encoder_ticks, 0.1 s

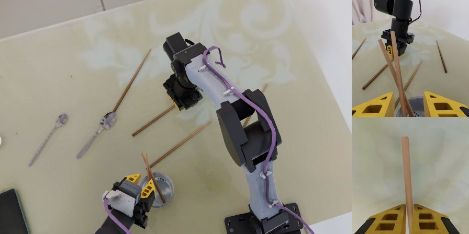R joints 16 126 93 -59 -14 81, 374 -77 13, -11 21 -97, -91 -42 1, 4. L joints -67 15 14 -16 -26 -16, 153 51 176, 74 -62 -26, -61 -78 14, 24. Camera 51 -4 1060, 26 -5 -96, -20 -98 0
2234,3483,3101,1375,1890,2972,4,1282,2221,2203,1870,1751,1863,24

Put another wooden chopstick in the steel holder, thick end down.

2234,3483,3101,1375,1890,2972,0,1270,2216,2195,1883,1728,1856,24
